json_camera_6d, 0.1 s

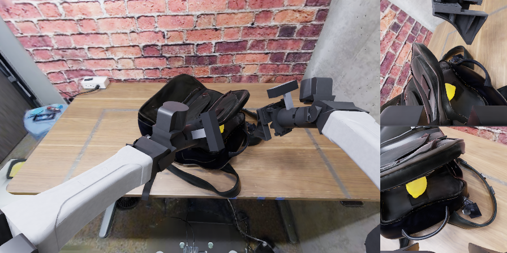R 258 15 615, -38 -2 93, 87 -35 35, 74. L 40 12 578, 69 -19 70, 26 97 0, 14. Camera 641, -1 -69 -72
{"right": {"position": [0.258, 0.015, 0.615], "rotation": [-0.315, -0.938, -0.144, 0.871, -0.346, 0.348], "gripper": 0.074}, "left": {"position": [0.040, 0.012, 0.578], "rotation": [0.673, -0.177, -0.718, 0.259, 0.966, 0.004], "gripper": 0.014}}

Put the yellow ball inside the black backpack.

{"right": {"position": [0.253, 0.011, 0.598], "rotation": [-0.317, -0.934, -0.167, 0.862, -0.357, 0.360], "gripper": 0.074}, "left": {"position": [0.066, 0.047, 0.604], "rotation": [0.794, 0.028, -0.607, 0.131, 0.968, 0.215], "gripper": 0.000}}
